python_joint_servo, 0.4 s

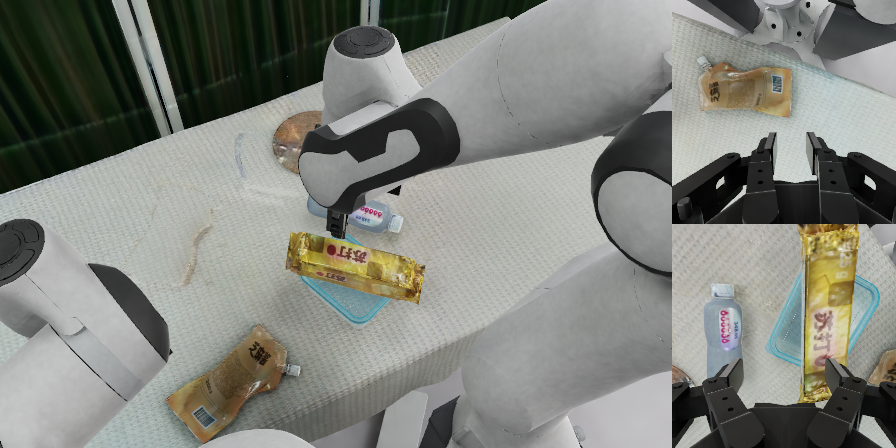R joints 10 -19 -1 -162 4 144 97, 357 -187 152, 1 5 -100, -70 72 3, 72. L joints 21 -66 -42 -175 -47 111 136, 245 176 194, 3 -9 -100, -31 95 -9, 27. Camera -141 101 981, 49 -26 -83, -48 -88 0
right.servo_j([0.174, -0.329, -0.015, -2.836, 0.065, 2.520, 1.693])
right.gripper.move(0.072)
left.servo_j([0.362, -1.145, -0.741, -3.062, -0.814, 1.938, 2.377])
left.gripper.move(0.027)

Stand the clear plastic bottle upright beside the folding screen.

right.servo_j([0.108, 0.053, -0.143, -2.524, 0.232, 2.426, 1.399])
